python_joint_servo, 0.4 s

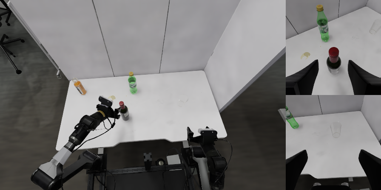R joints -4 1 -29 3 65 0, 103 -303 249, 86 3 -51, -2 -100 -9, 99. L joints -33 56 -46 0 33 1, 258 153 278, 65 -41 -64, -53 -85 0, 56. Camera -136 -6 1068, 51 -1 -86, -6 -100 -3
right.servo_j([-0.074, 0.010, -0.502, 0.056, 1.133, -0.001])
right.gripper.move(0.099)
left.servo_j([-0.570, 0.979, -0.799, 0.004, 0.581, 0.019])
left.gripper.move(0.056)

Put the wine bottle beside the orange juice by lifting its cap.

left.servo_j([-0.576, 1.184, -0.774, 0.013, 0.354, 0.007])
